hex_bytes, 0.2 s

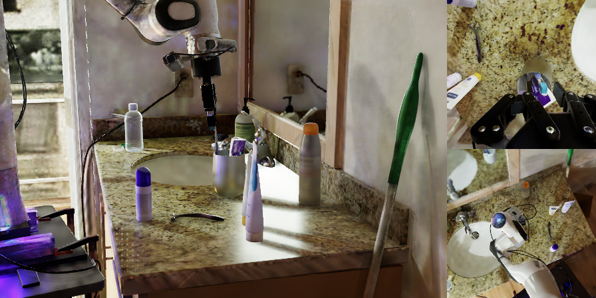R -30 265 1468, 10 97 -22, 4 22 98, 38. Camera 450, 0 22 97, 100 0 0

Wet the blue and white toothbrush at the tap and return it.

7FE80182F80C8037FD901
